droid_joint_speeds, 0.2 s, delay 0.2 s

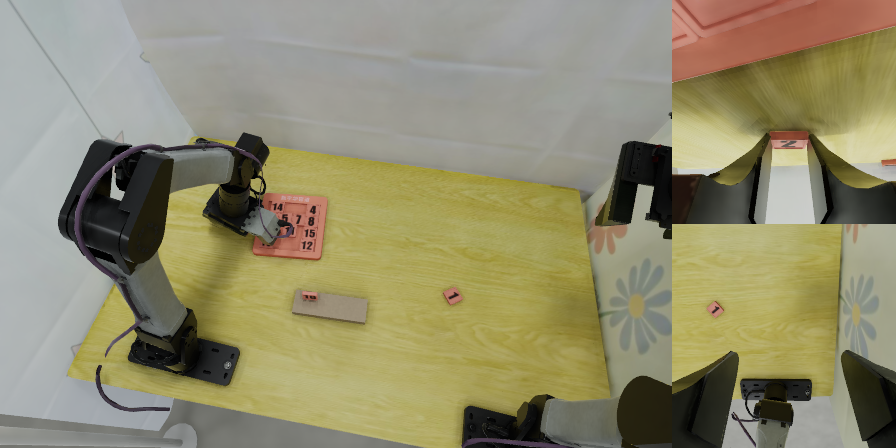R joints -10 86 110 -88 -6 -9, 276 -345 302, 46 2 -89, 1 -100 -2, 87. L joints -6 102 56 -43 -15 95, 301 357 11, 3 25 -97, -98 19 1, 29. Camera -86 -3 781, 48 11 -87, 23 -97 0

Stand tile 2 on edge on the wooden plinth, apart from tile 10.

[0.00, 0.00, 0.00, 0.00, 0.00, 0.00, 0.00, -0.14, -0.16, 0.11, -0.22, 0.01, -0.30, 0.80]
